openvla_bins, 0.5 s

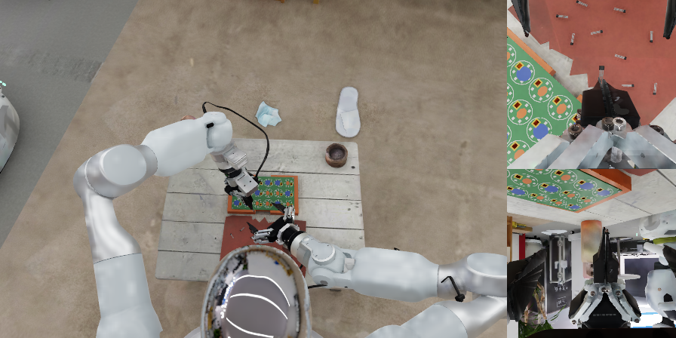R 18 130 1258, -56 -36 74, -76 57 -30, 94. L -7 118 1286, 32 73 60, -77 57 -29, 2. Camera 1602, -1 -46 -89

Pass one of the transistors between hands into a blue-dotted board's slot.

126 127 130 128 128 127 255 131 127 124 128 126 128 0
